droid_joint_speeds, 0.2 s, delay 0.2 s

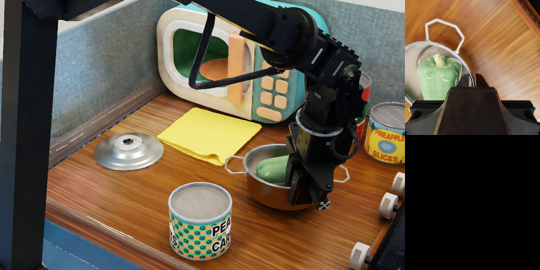R joints -15 12 20 11 55 22, 319 -56 39, 8 15 -99, -68 -72 -17, 7. Camera -135 -243 402, 70 49 -52, 57 -82 0

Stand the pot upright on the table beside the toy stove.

[0.00, 0.07, -0.14, -0.01, 0.06, 0.02, 1.00]
